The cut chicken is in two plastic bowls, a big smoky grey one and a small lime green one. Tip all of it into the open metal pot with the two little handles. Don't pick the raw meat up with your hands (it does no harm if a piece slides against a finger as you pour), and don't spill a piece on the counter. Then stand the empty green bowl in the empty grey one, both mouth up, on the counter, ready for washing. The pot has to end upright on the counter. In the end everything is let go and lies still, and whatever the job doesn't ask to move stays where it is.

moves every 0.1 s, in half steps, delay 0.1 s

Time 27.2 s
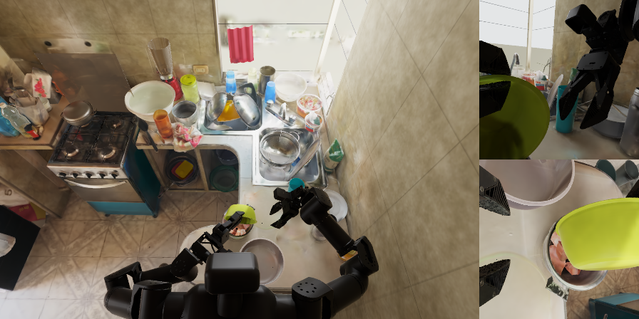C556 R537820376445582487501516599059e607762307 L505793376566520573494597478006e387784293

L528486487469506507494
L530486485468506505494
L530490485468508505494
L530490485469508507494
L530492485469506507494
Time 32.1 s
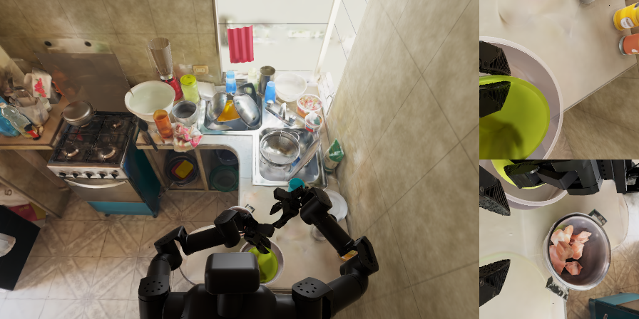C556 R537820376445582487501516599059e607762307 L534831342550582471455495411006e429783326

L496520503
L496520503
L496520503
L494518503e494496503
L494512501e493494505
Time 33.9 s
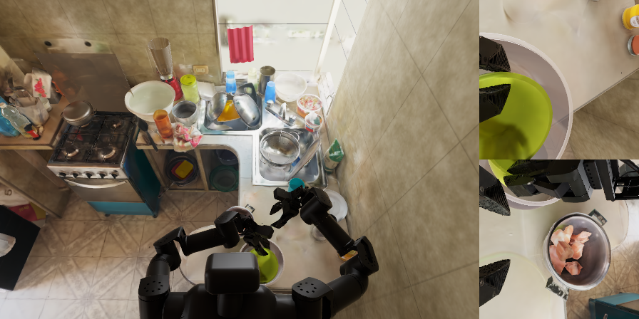C556 R537820376445582487501516599059e607762307 L533837343549582471456494410016e428783326

L502496500
L502496500
L502496500
L498490500
L494484503
L489478508
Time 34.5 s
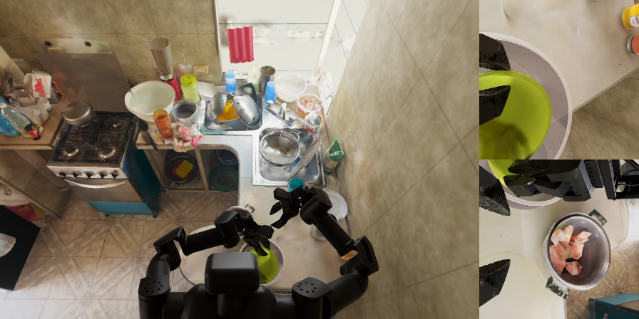C556 R537820376445582487501516599059e607762307 L533836343549582471456494410019e427783326

L484476513
L478468516
L475460519
L466446524502500500519
L460434527502500500520
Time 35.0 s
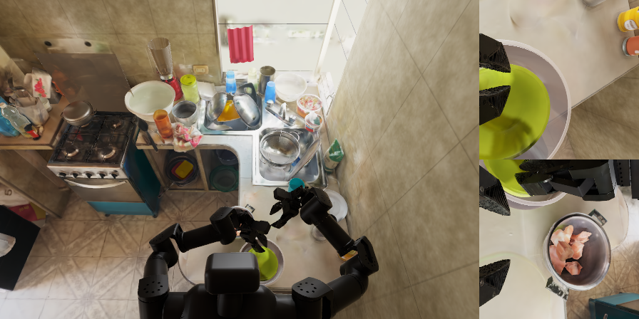C556 R537820376445582487501516599059e607762307 L528828345549582470456494411020e424780328

L457428532502498500537
L457426532502498500528
L473454523502500500519
L490482514502500500507
hold
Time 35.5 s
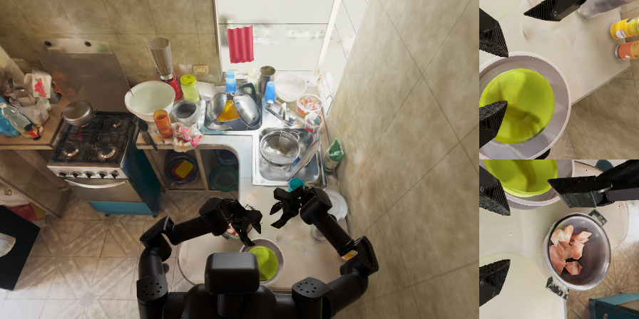C556 R537820376445582487501516599059e607762307 L520814351549582471456495411058e418773332

hold
hold
hold
hold
hold
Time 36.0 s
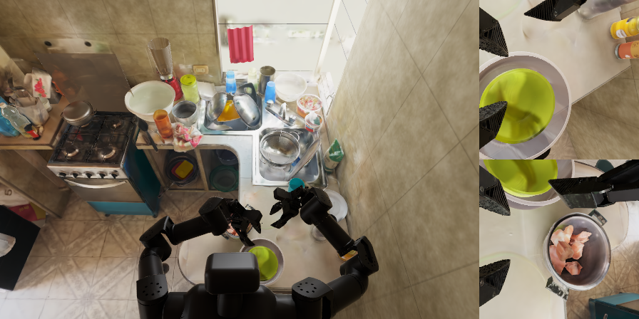C556 R537820376445582487501516599059e607762307 L520814351549582471456495411059e418773332

hold
hold
hold
hold
hold
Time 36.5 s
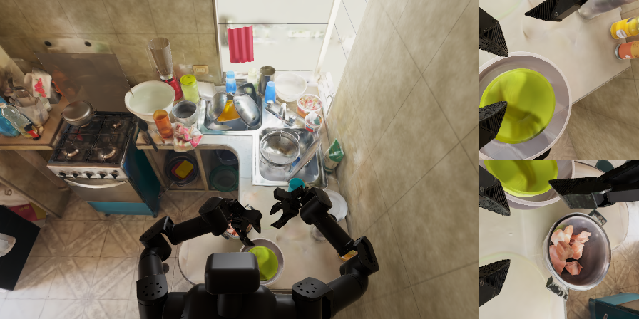C556 R537820376445582487501516599059e607762307 L520814351549582471456495411059e418773332

hold
hold
hold
hold
hold
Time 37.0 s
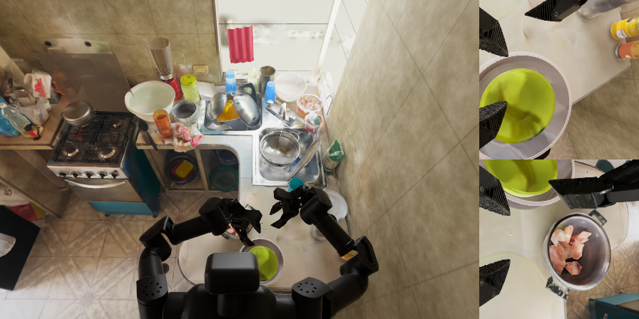C556 R537820376445582487501516599059e607762307 L520814351549582471456495411059e418773332

done
